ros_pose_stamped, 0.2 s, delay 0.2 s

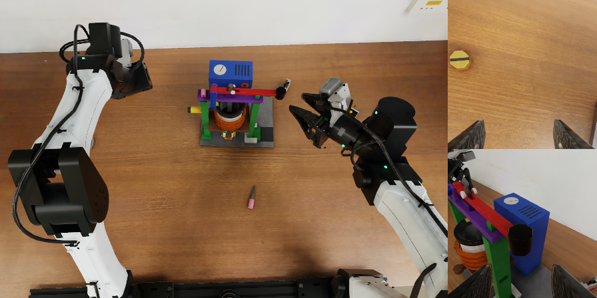R 387 -149 248, 71 66 -23, 68 -73 2, 42. L 532 239 130, 49 -10 -87, 18 -96 22, 53. Camera 70 30 787, 37 -2 -93, -3 -100 1
right_pose: {position: {x: 0.3866, y: -0.1493, z: 0.2480}, orientation: {x: -0.728, y: -0.292, z: -0.579, w: 0.221}}
right_gripper: {position: 0.0421}
left_pose: {position: {x: 0.5320, y: 0.2388, z: 0.1297}, orientation: {x: 0.959, y: 0.116, z: 0.243, w: 0.084}}
left_gripper: {position: 0.0528}

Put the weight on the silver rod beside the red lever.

right_gripper: {position: 0.0425}
left_pose: {position: {x: 0.5525, y: 0.2834, z: 0.0860}, orientation: {x: 0.960, y: 0.133, z: 0.247, w: -0.005}}
left_gripper: {position: 0.0533}
